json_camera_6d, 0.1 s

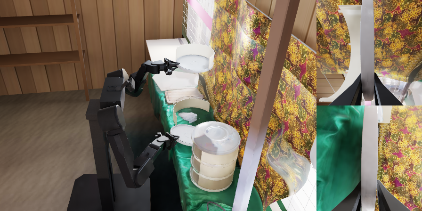R 128 219 2038, 73 -16 66, 17 -90 -40, 22. L 135 -276 2085, 97 -14 21, 0 82 57, 17. Base. Camera 1397, 0 -83 -56
{"right": {"position": [0.128, 0.219, 2.038], "rotation": [-0.659, -0.411, 0.630, 0.173, -0.898, -0.405], "gripper": 0.022}, "left": {"position": [0.135, -0.276, 2.085], "rotation": [0.257, 0.549, -0.795, -0.001, 0.823, 0.568], "gripper": 0.017}, "base": [0.000, 0.000, 0.000]}

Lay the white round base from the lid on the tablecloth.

{"right": {"position": [0.121, 0.236, 2.050], "rotation": [-0.661, -0.413, 0.626, 0.254, -0.909, -0.332], "gripper": 0.062}, "left": {"position": [0.135, -0.276, 2.085], "rotation": [0.256, 0.549, -0.796, -0.001, 0.823, 0.567], "gripper": 0.000}, "base": [0.000, 0.000, 0.000]}
